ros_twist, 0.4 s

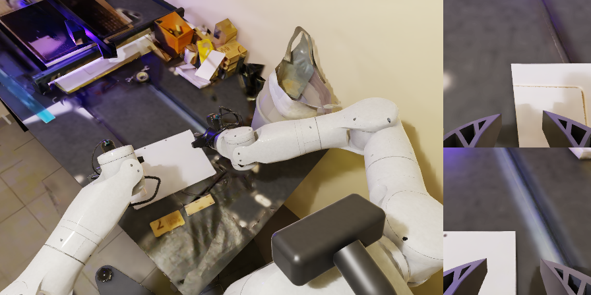R 513 -124 93, 70 5 -71, 7 -100 0, 41. L 494 175 97, 49 4 -87, 7 -100 -1, 41. Camera 68 182 940, 38 -35 -86, -43 -89 17

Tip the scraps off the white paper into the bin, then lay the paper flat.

right_twist: {linear: {x: 0.003, y: -0.002, z: 0.003}, angular: {x: 0.00, y: -0.01, z: -0.01}}
right_gripper: {position: 0.042}
left_twist: {linear: {x: 0.000, y: 0.000, z: 0.003}, angular: {x: 0.00, y: 0.00, z: 0.00}}
left_gripper: {position: 0.042}
